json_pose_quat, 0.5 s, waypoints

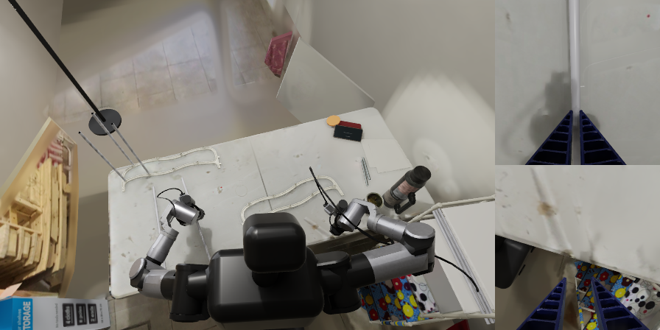R 254 -395 113, 12 -3 -99, 55 -83 9, 33. L 357 298 74, 23 0 -97, 34 -94 8, 11. Camera -90 33 1447, 47 -1 -88, -6 -100 -2
{"right": {"position": [0.254, -0.395, 0.113], "rotation": [0.032, 0.955, 0.291, 0.053], "gripper": 0.033}, "left": {"position": [0.357, 0.298, 0.074], "rotation": [0.022, 0.977, 0.176, 0.116], "gripper": 0.011}}

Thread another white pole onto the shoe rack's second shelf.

{"right": {"position": [0.345, -0.248, 0.129], "rotation": [-0.054, 0.977, 0.205, 0.035], "gripper": 0.034}, "left": {"position": [0.385, 0.141, 0.093], "rotation": [0.218, 0.958, 0.130, 0.132], "gripper": 0.000}}
